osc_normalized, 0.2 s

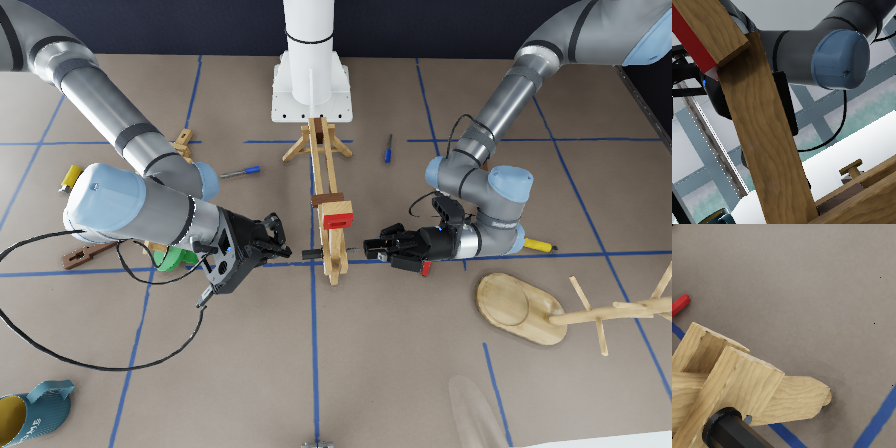R 619 -61 162, -4 59 -81, 54 -67 -51, 5. L 616 117 149, 6 -100 2, -86 -6 -50, 29. Camera 807 5 703, -41 7 -91, 6 100 5

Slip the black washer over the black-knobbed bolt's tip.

[-0.001, 0.017, -0.011, -0.004, -0.009, 0.001, 0.99, 0.001, -0.003, -0.001, 0.000, 0.000, 0.000, 0.99]
